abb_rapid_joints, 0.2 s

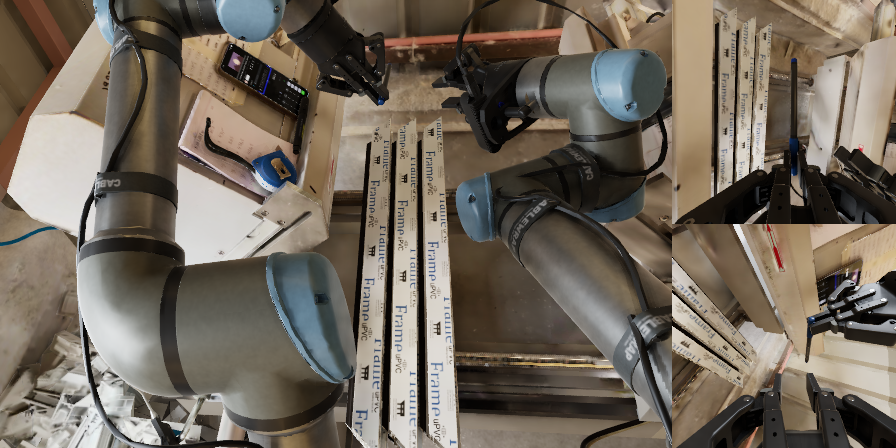R joints -69 -102 -96 -14 110 -107, 693 -28 513, 61 62 -49, 29 40 87, 32. L joints -81 -119 -45 -110 58 6, 703 77 508, 3 -54 -84, 7 -84 54, 11. Camera 3 9 1060, 61 16 -78, 9 -99 -13
T_ROB_R: MoveAbsJ [-69.0,-101.7,-96.4,-13.7,109.5,-107.2], vmax, fine, tool0;
T_ROB_R: g_MoveTo 31.6;
T_ROB_L: MoveAbsJ [-81.4,-119.4,-45.1,-110.4,58.3,5.7], vmax, fine, tool0;
T_ROB_L: g_MoveTo 11.1;

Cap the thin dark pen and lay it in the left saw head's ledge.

T_ROB_R: MoveAbsJ [-69.8,-101.0,-96.9,-14.0,110.3,-107.7], vmax, fine, tool0;
T_ROB_R: g_MoveTo 31.5;
T_ROB_L: MoveAbsJ [-82.3,-120.0,-42.9,-109.0,63.9,4.9], vmax, fine, tool0;
T_ROB_L: g_MoveTo 0.1;
